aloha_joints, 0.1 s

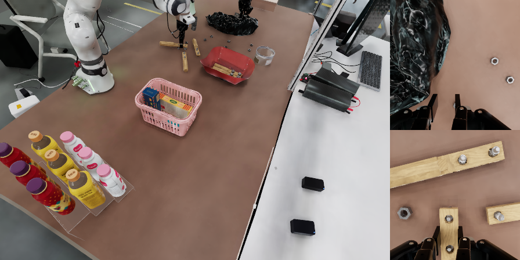R joints 50 32 18 -114 -15 143 56, 217 35 33, -1 -2 -100, 40 -92 1, 26. L joints -52 7 35 -130 -5 135 -66, 510 385 161, 0 0 -100, 80 -60 0, 29. Camera 847 -1137 852, -22 55 -80, 89 45 6
[-0.900, 0.124, 0.615, -2.261, -0.095, 2.356, -1.155, 0.32, 0.874, 0.552, 0.317, -1.989, -0.259, 2.488, 0.972, 0.29]

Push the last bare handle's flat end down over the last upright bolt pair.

[-0.900, 0.124, 0.615, -2.261, -0.095, 2.356, -1.155, 0.33, 0.875, 0.553, 0.309, -2.003, -0.267, 2.516, 0.986, 0.00]
